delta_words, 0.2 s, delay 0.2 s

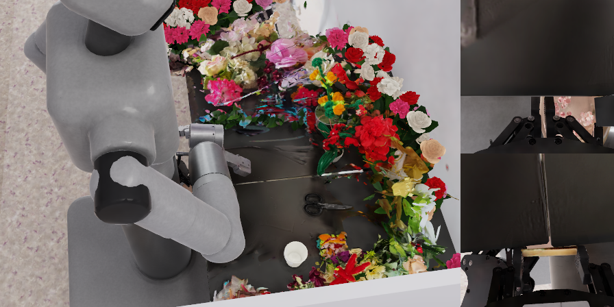R -95 1395 717, -13 99 0, 4 1 -100, 49. L -102 1457 758, 68 66 -32, 13 -53 -84, 3. Camera 1410, 0 86 51, 100 0 0

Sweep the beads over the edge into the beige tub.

R right 34 up 33 away 2 cw 4 tipleft 3 close 10 L right 0 close 3
